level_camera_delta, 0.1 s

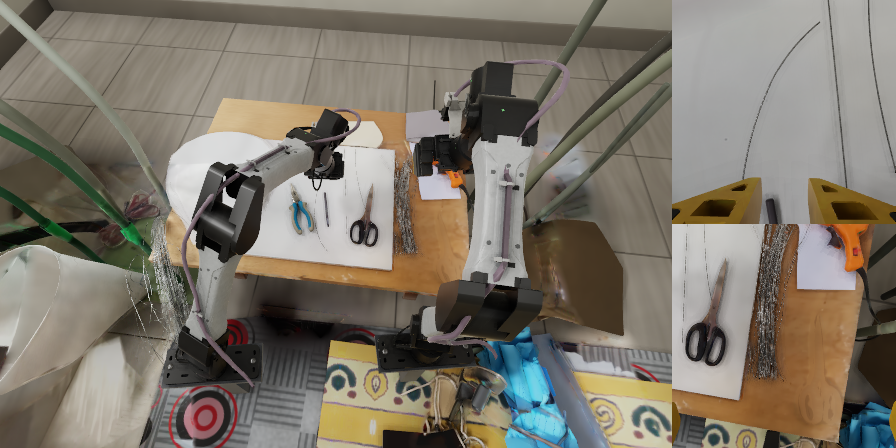R 212 569 479, -2 89 45, 100 0 6, 94. L -32 797 652, 9 87 49, 100 -6 -7, 20. Camera 878, -1 85 52, 100 1 0

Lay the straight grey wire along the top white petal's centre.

R500500500 L544512499500492501501
